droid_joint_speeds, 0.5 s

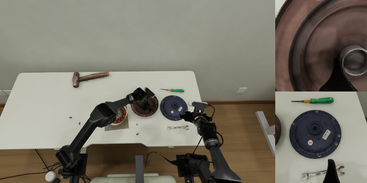R joints -7 56 -23 4 21 -5, 245 -332 212, 62 -5 -78, -9 -100 -1, 57. L joints -44 148 -117 3 53 -2, 377 -70 20, 12 -12 -99, -71 -70 0, 41. Camera -100 -20 1048, 50 -1 -87, 1 -100 1

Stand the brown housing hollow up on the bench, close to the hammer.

[0.00, 0.00, 0.00, 0.00, 0.00, 0.00, 0.42, -0.01, -0.11, -0.08, 0.00, 0.19, 0.00, 1.00]
